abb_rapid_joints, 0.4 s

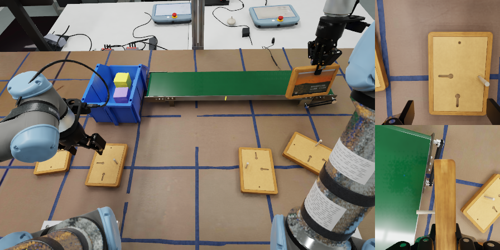R joints 74 -64 74 -83 -95 64, 597 -435 214, -33 0 -94, -92 -20 32, 22. L joints -70 -71 -142 -57 92 21, 315 357 121, 0 0 -100, 0 -100 0, 88. Camera 3 -7 746, 56 4 -83, 2 -100 -4
T_ROB_R: MoveAbsJ [73.9,-63.6,73.7,-83.4,-95.0,64.1], vmax, fine, tool0;
T_ROB_R: g_MoveTo 22.4;
T_ROB_L: MoveAbsJ [-69.8,-70.8,-141.8,-57.0,91.6,20.9], vmax, fine, tool0;
T_ROB_L: g_MoveTo 87.6;

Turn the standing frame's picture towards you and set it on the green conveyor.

T_ROB_R: MoveAbsJ [73.4,-49.3,52.6,-73.8,-96.0,75.8], vmax, fine, tool0;
T_ROB_R: g_MoveTo 0.0;
